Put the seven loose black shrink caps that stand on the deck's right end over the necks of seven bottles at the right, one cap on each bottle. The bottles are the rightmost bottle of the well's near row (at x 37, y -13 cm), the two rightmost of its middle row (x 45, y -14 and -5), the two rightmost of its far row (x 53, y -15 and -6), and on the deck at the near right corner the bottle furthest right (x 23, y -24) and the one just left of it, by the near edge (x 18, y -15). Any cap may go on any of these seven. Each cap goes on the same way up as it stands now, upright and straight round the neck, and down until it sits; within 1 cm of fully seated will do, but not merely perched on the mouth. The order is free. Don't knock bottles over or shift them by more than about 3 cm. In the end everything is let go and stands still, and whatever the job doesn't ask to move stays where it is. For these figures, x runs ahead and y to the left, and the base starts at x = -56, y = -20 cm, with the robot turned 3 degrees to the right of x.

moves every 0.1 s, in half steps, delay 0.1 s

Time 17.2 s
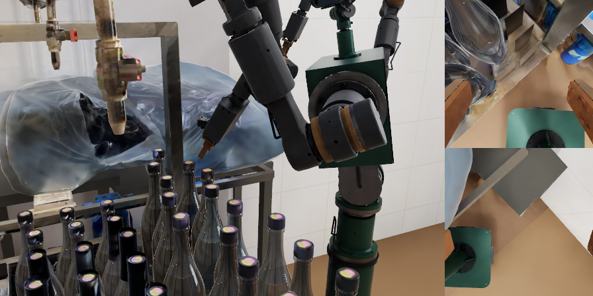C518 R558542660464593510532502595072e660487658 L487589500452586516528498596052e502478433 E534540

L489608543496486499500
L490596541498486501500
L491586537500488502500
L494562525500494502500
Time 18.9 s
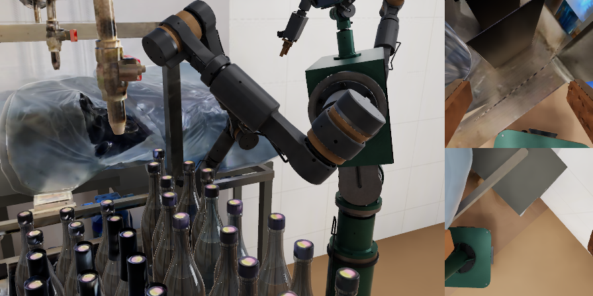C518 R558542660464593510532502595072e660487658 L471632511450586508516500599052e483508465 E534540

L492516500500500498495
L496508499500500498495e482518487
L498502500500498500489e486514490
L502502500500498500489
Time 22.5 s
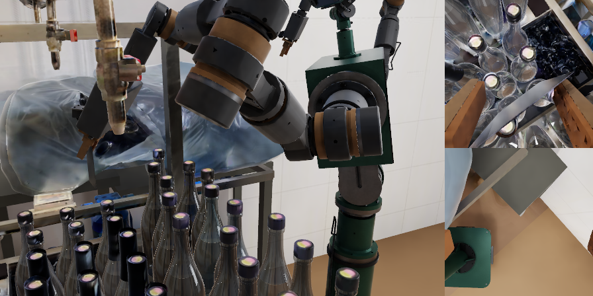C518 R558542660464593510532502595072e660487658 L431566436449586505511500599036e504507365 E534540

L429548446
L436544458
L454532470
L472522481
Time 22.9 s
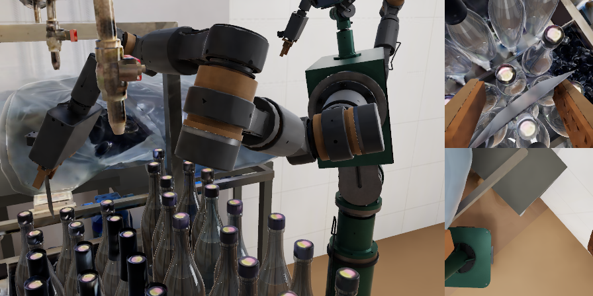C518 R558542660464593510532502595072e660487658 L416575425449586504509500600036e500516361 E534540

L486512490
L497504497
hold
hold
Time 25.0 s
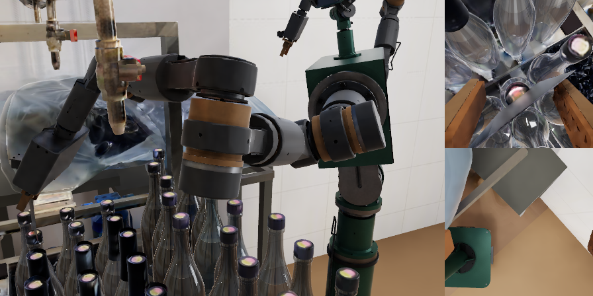C518 R558542660464593510532502595072e661487658 L410585422447585505508499600036e498523359 E534540

L500500500
L500504500
hold
hold
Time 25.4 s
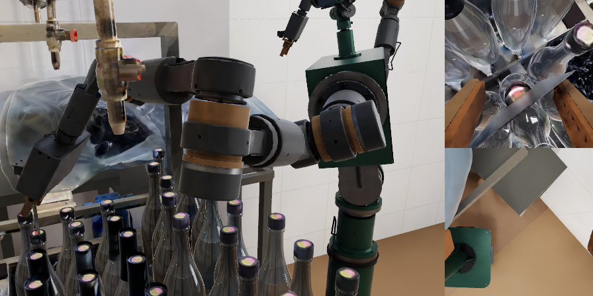C518 R558542660464593510532502595072e661487658 L411586422449586505508499600036e498523359 E534540

hold
L494508501
L488512499
L492510500500500498500
L498514500
L500518500
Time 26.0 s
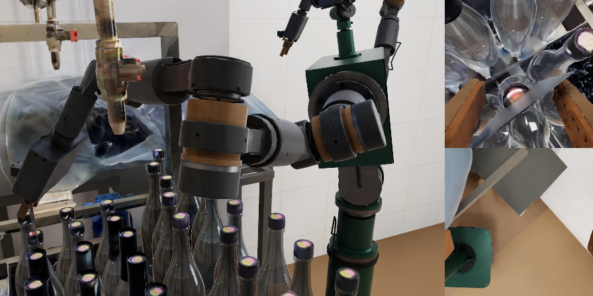C518 R558542660464593510532502595072e661487658 L409588422448586506508498600036e497523360 E534540

L500520500
L500520498
L502520500
L500520500
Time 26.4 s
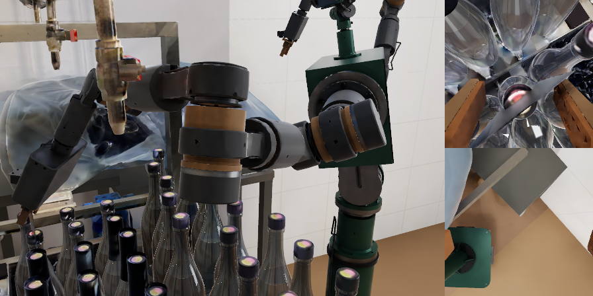C518 R558542660464593510532502595072e661487658 L409592422448585505507498600036e496525360 E534540

L500520500
L500520500
L500520500
L502522500
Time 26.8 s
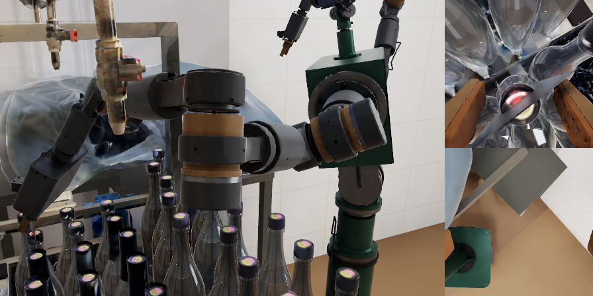C518 R558542660464593510532502595072e661487658 L409595422448585505507498600036e496527359 E534540

L502522500
L500520498
L500520498
L500520500
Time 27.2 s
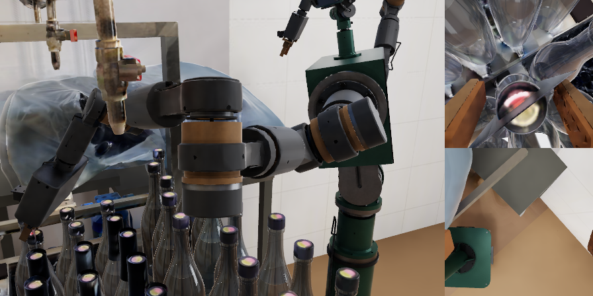C518 R558542660464593510532502595072e661487658 L409600422448585505507499600036e495528359 E534540

L500514500498500500515
L502508500498500500515
L500504500500500498508
hold
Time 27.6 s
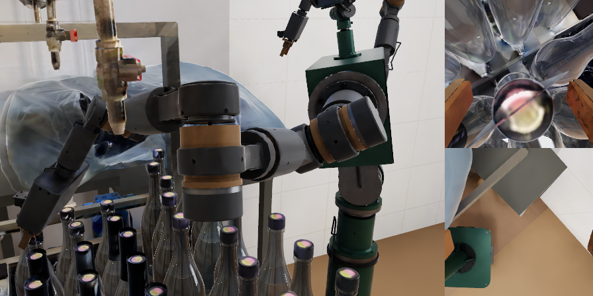C518 R558542660464593510532502595072e661487658 L409602422449586505507499600051e495529359 E534540

hold
hold
hold
L513486499
L525472498500498498500
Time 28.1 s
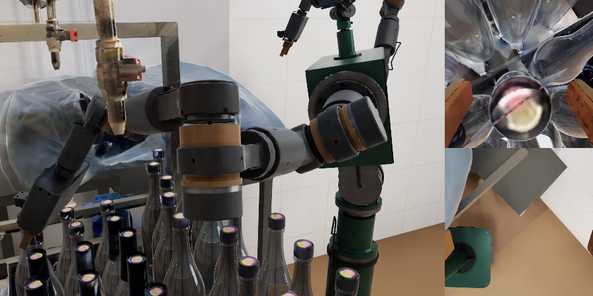C518 R558542660464593510532502595072e661487658 L410602421450586504507499600051e496529359 E534540

L541456502500496498500
L553446503500494498500
L570438509501492496500
L585432513501492496500
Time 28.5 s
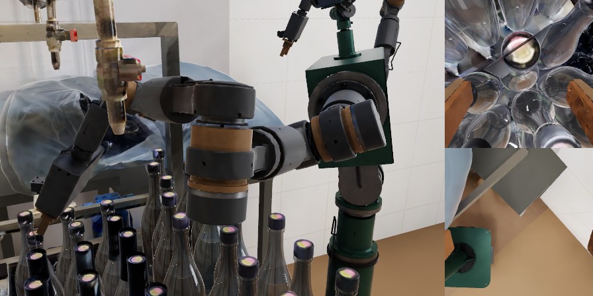C518 R558542660464593510532502595072e661487658 L421593422452588502503499600051e499528357 E534540

L592436520501492496500
L596440528501490496500
L594448535499490498500
L593456541499488496500
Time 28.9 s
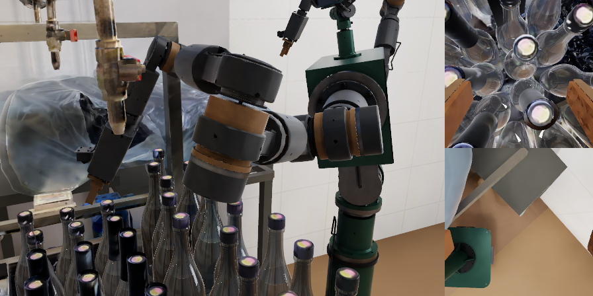C518 R558542660464593510532502595072e661487658 L444579428456590499494498600051e504518358 E534540

L580466542499488496500
L564474542499488498500
L557484545499488498500
L553486546499486498500e513426563
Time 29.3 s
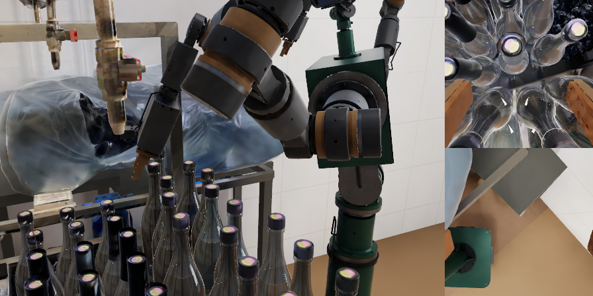C518 R558542660464593510532502595072e661487658 L459574437460591496485498599051e508501367 E534540

L557492561499482496500
L561496579499478494500
L555504586499476494500
L550510591499474496500
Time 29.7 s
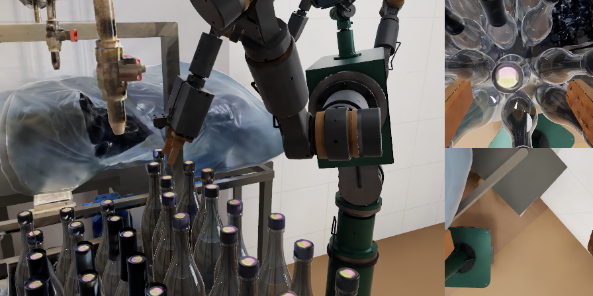C518 R558542660464593510532502595072e660487658 L472572452465593491469498595051e512483387 E534540

L544520591499474496500
L539528594499476496500
L533540593499476498500
L529548592498478500500
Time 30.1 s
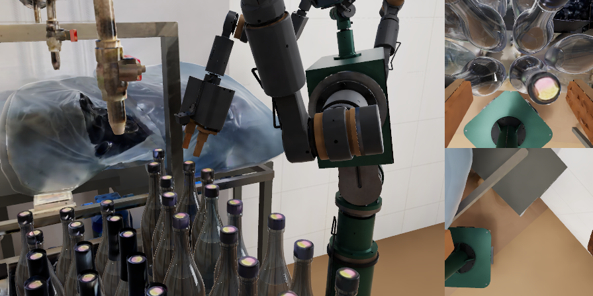C518 R558542660464593510532502595072e660487658 L482576473471594485450498587051e514472418 E534540

L523560584495482503500
L518570577494484507500
L513578565490488508500
L507584557489492510500
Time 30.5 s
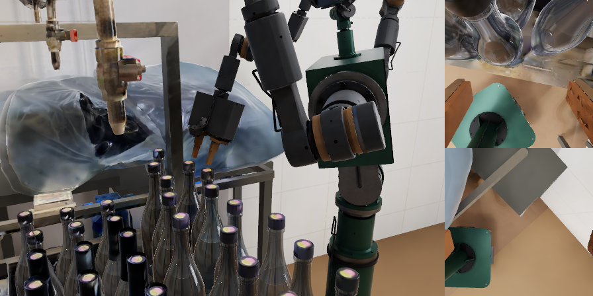C518 R558542660464593510532502595072e660487658 L486592493470592477437499578051e517475452 E534540

L502590550489494512500
L498592543486494513500
L495582536487494511500
L492570531487496509500
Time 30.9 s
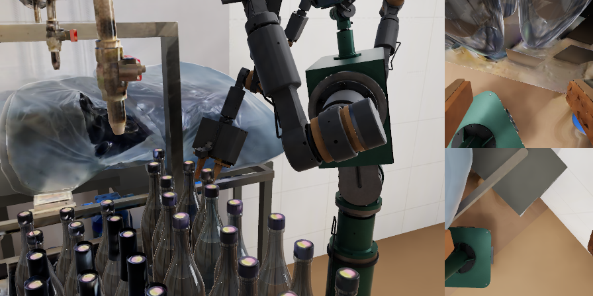C518 R558542660464593510532502595072e660487658 L486608502464588469433499575051e520485476 E534540

L494552523492498508500e532550570
L499536514495498505500e536534548
L496514507
hold
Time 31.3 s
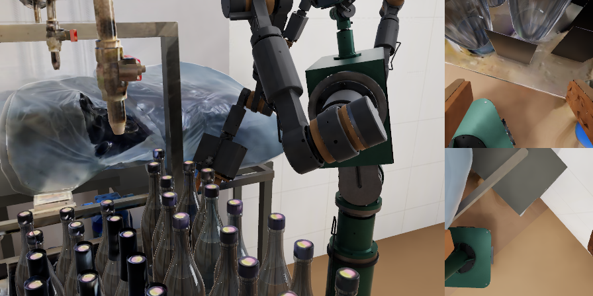C518 R558542660464593510532502595072e660487658 L485618506460584463432500573051e525495490 E534540

hold
hold
L491512485500502500500
L484524471498504501500
L478538464
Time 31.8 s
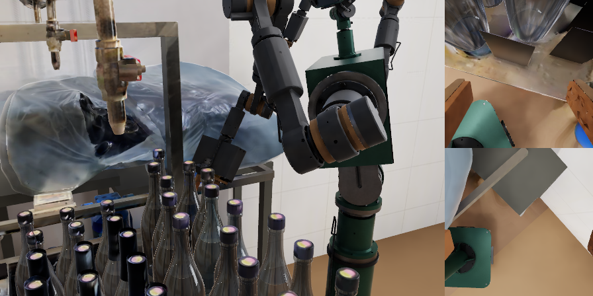C518 R558542660464593510532502595072e660487658 L483621504459584464433499574051e526497492 E534540

L474550465500504502500e521528532
L475552467e526534535
L475548469
L483538477
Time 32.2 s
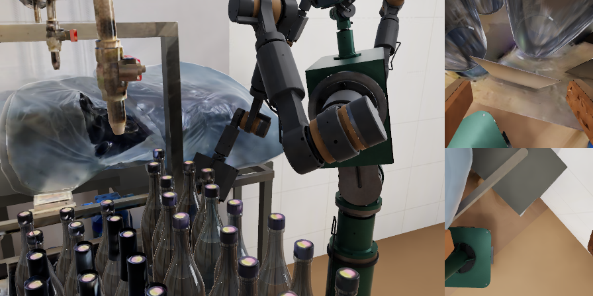C518 R558542660464593510532502595072e660487658 L477631498457583465434498575051e529502497 E534540

L489528485
L494516492498500500495e515518516
L499506496498500500495e518512513
L499502498500500502489
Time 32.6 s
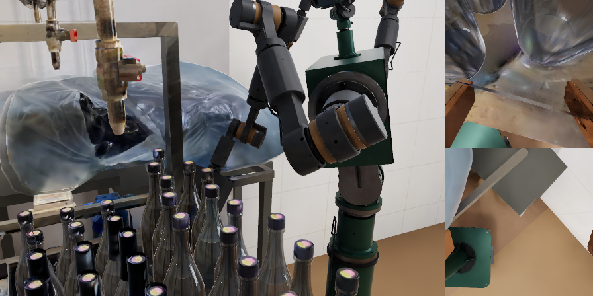C518 R558542660464593510532502595072e660487658 L476636495458583463434501576048e529506500 E534540

L498500500500500500489
L500500500500500500489
L502502500500500500489
L500500500500500500489
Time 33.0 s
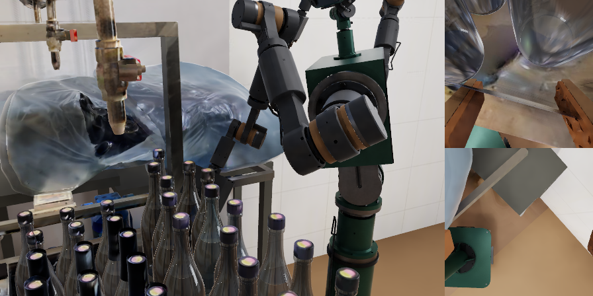C518 R558542660464593510532502595072e660487658 L476636495458583463435500576038e530506501 E534540

L500500500500500500495
L501484502500498500495
L503468503500496500495
L506442508500496500505
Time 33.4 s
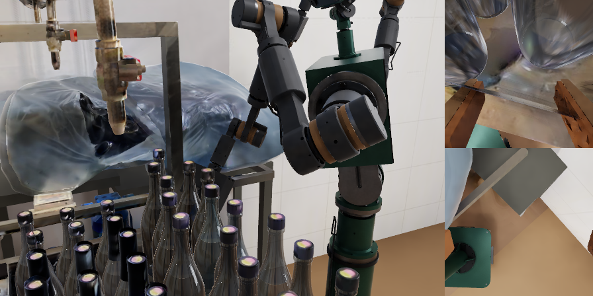C518 R558542660464593510532502595072e660487658 L476634494458583462434501575038e530504499 E534540

L508422510500494500500
L504402507502492500500
L503388505502490500500
L500384500502490500500
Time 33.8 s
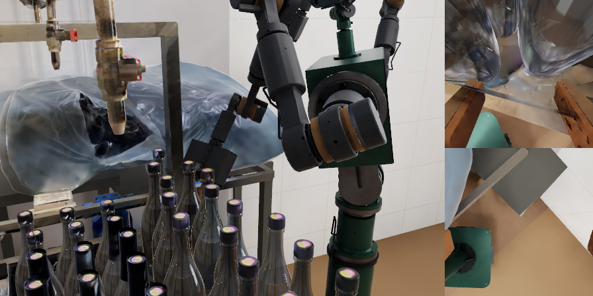C518 R558542660464593510532502595072e660487658 L478615495460582459430501571038e529492489 E534540

L495386495502490500500
L487388485502488500500
L483388475504488501500e481450417
L477394468502488500500e477456416
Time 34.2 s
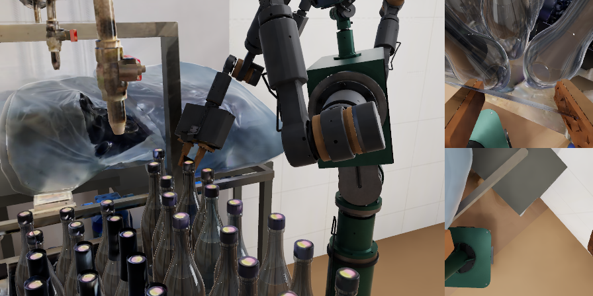C518 R558542660464593510532502595072e660487658 L476587491464582456423501564038e528479472 E534540

L472400462502488499500
L465414458502490500500
L459428457502490500500
L455444456502492500500
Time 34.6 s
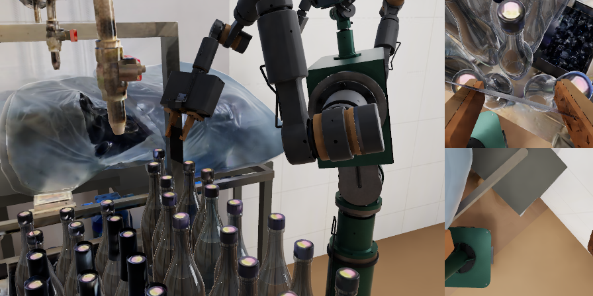C518 R558542660464593510532502595072e660487658 L470570483468583454419501558038e525473459 E534540

L451456457502494500500
L444470453500494500500e464498460
L436482451500494500500
L423498446
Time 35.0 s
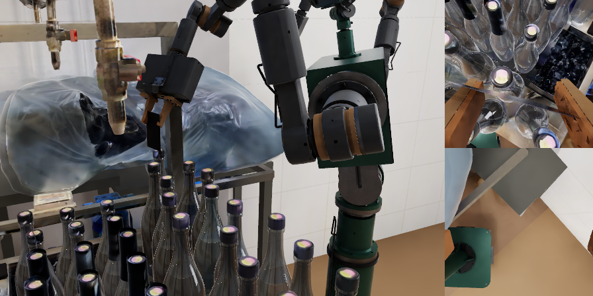C518 R558542660464593510532502595072e660487658 L458560473469582453416499554038e520471450 E534540

L410510439
L406524440
L405532444
L406538446
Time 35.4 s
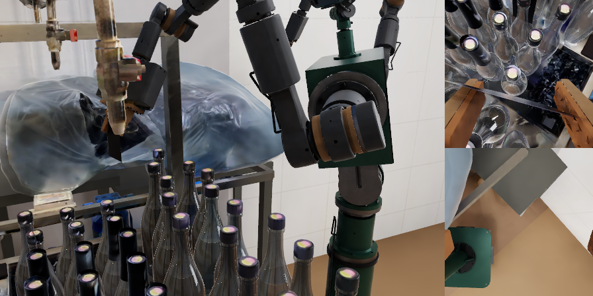C518 R558542660464593510532502595072e660487658 L435564459469582453416499554038e506476442 E534540

L406540446
L406542448500502498500
L406544448500504498500
L416540455
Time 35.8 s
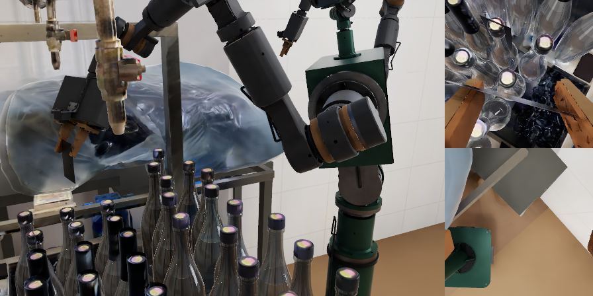C518 R558542660464593510532502595072e660487658 L416571449469583453416499555038e495482439 E534540

L427536461500502500500
L448526471
L466516479500502500500
L483508492
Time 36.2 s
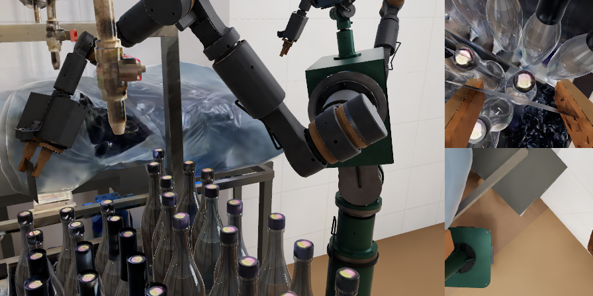C518 R558542660464593510532502595072e660487658 L401577441467583454418499557038e486490436 E534540

hold
hold
hold
L497504497
L495510495
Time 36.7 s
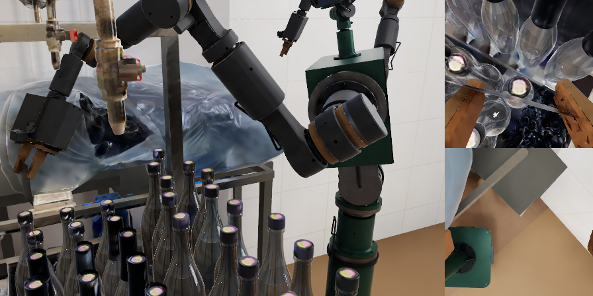C518 R558542660464593510532502595072e660487658 L401578441467583454418499557038e485491436 E534540

L496512493
L496512493
L496514493
L495514495
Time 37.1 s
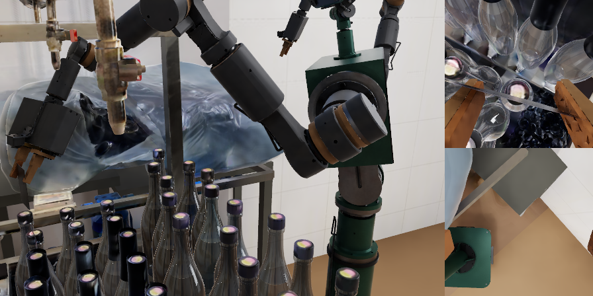C518 R558542660464593510532502595072e660487658 L399580440467583454418499557038e484492435 E534540

L497514497
L499514498
L500510498
L500508498
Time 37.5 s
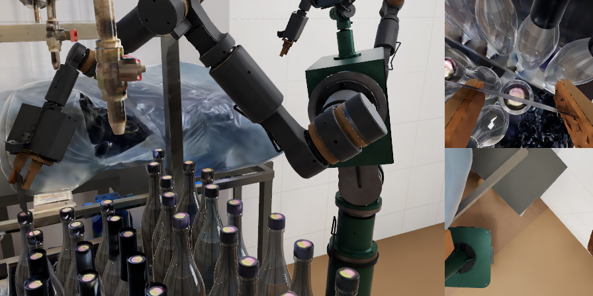C518 R558542660464593510532502595072e660487658 L398582439467583454418499557038e483493435 E534540

L500508500
L500506500
L500506500
L500506500
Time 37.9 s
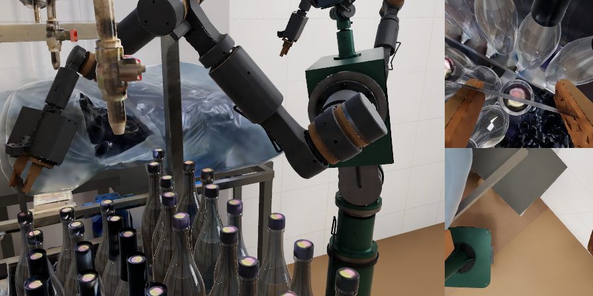C518 R558542660464593510532502595072e660487658 L398584439467583454418499557038e482493435 E534540

L500510498
L500512500
L500516500
L500518500
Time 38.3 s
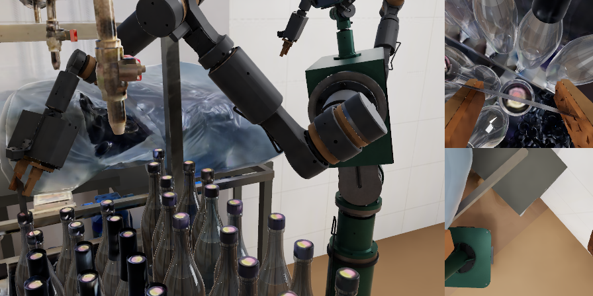C518 R558542660464593510532502595072e660487658 L398586439467583454418499557038e482494436 E534540

L502518500
L500518500
L500518498
L502520500
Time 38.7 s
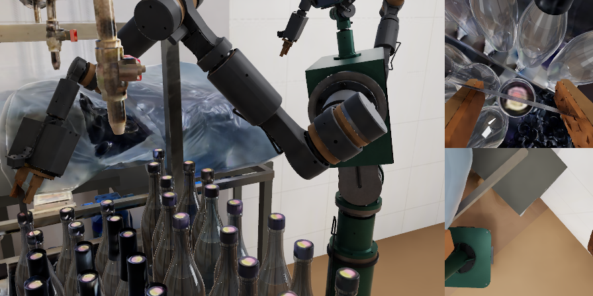C518 R558542660464593510532502595072e660487658 L398590439467583454418499557038e480495436 E534540

L500520500
L500520500
L500512500
L500512500
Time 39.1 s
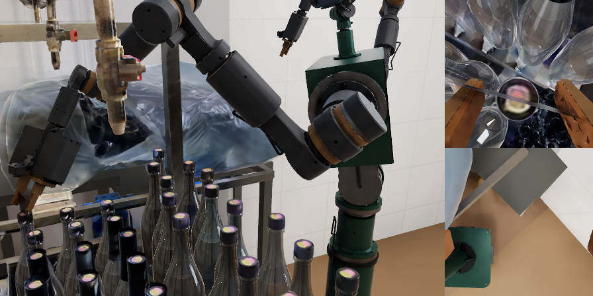C518 R558542660464593510532502595072e660487658 L398594439467583454418499557038e479497437 E534540

L500516500
L500518498
L500518498
L502520500
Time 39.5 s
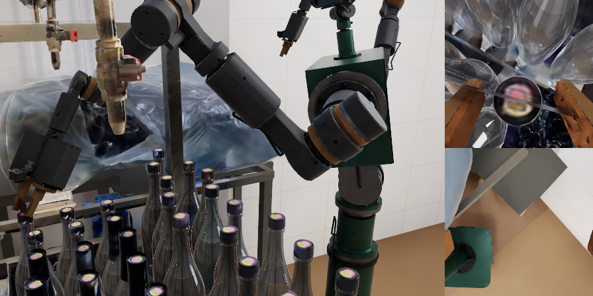C518 R558542660464593510532502595072e660487658 L398598439467583454418499557038e478498438 E534540

L502520500
L500518500
L500518500
L500512500500500500514
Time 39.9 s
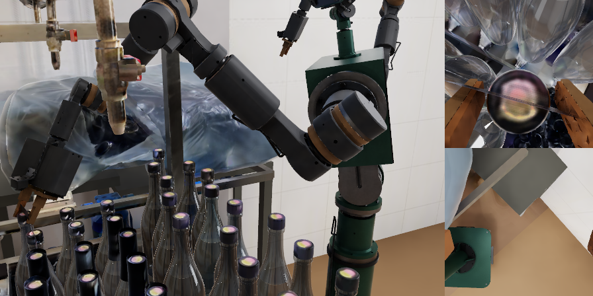C518 R558542660464593510532502595072e660487658 L398601439467583454418499557038e477500438 E534540

L500506500500500500514
L500502500500500500507
hold
hold
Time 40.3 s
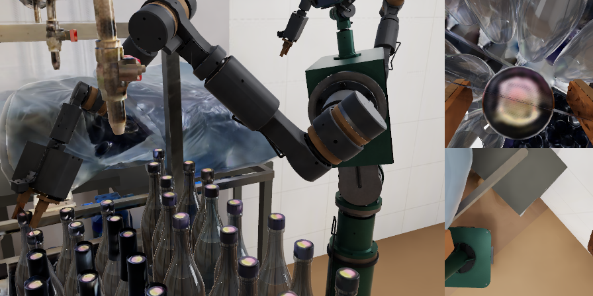C518 R558542660464593510532502595072e660487658 L398602439467583454418499557051e477500438 E534540

hold
L507500520505506495500
L513498540513512491500
L516492560518522486500
L519488575521532482500
L525490584522542479500
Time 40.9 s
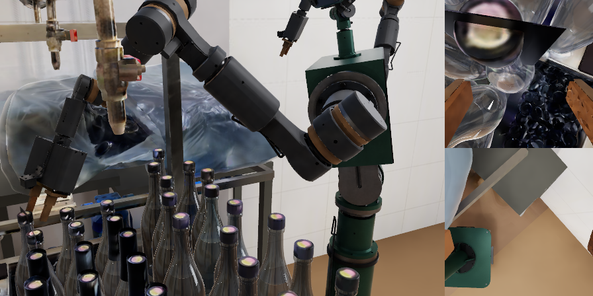C518 R558542660464593510532502595072e660487658 L402603449470589467427500568051e477500433 E534540

L531494590523550475500
L541508586519554472500
L547520577515556473500
L555530571511556472500
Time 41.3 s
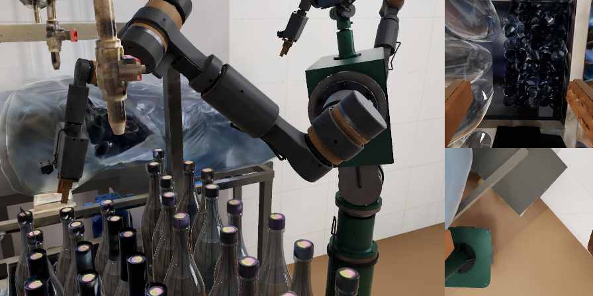C518 R558542660464593510532502595072e660487658 L411602470482598493465500593051e474505425 E534540

L558536566507558473500
L559542560504560474500
L560546556500560475500
L554546546497560479500
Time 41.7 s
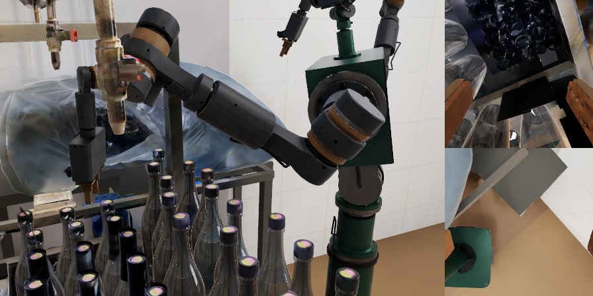C518 R558542660464593510532502595072e660487658 L422609481499600500505500600051e470513426 E534540

L549546537495562480500
L541536525493556478500
L536526513489546477500
L525516506490532483500
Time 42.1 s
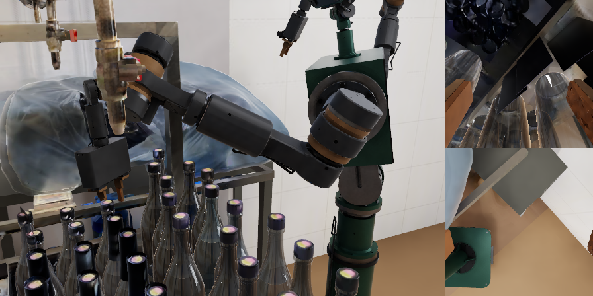C518 R558542660464593510532502595072e660487658 L432617488514599492548500588051e466522435 E534540

L517510504493520488500
L508504502496510493500
hold
hold
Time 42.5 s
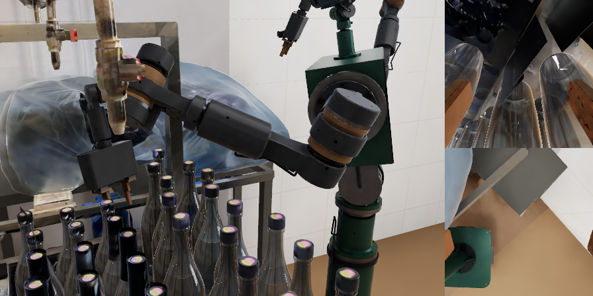C518 R558542660464593510532502595072e660487658 L435619488520597485559500581051e466527442 E534540

hold
hold
L511520499
L521538497
L520554495500502498500
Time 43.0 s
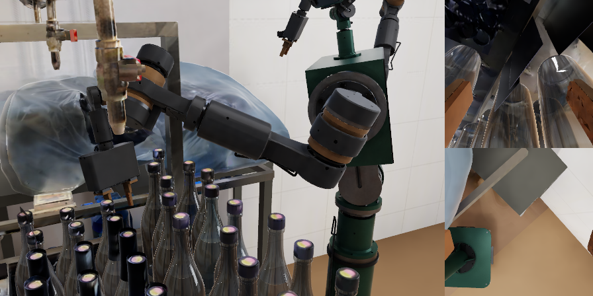C518 R558542660464593510532502595072e660487658 L436621489520597485559500581051e465528441 E534540

L514564493
L510552492
L508536494
L505520497498500500495
